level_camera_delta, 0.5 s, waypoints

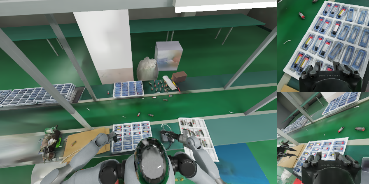R 205 1090 391, -76 44 48, 64 63 45, 35. L -227 1174 372, 33 87 37, 52 16 -84, 36. Camera 1298, -2 77 64, 100 3 0

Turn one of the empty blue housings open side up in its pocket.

R476500497494494510499 L532522514486535520499
